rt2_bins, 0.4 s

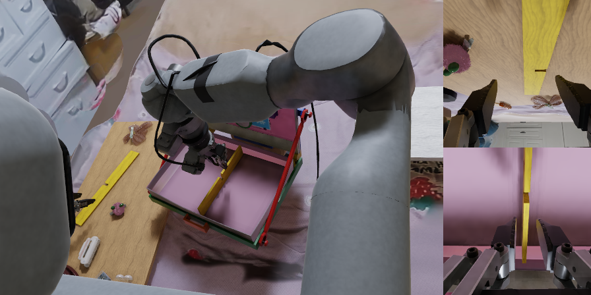R 505 58 186, 24 -8 -97, 34 94 1, 23. L 433 484 105, 67 -27 -70, 31 95 -6, 57. Camera 1 -193 860, 61 29 -74, 19 -96 -22

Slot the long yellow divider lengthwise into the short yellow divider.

0 128 128 128 128 128 128 195 130 136 124 136 127 128 111
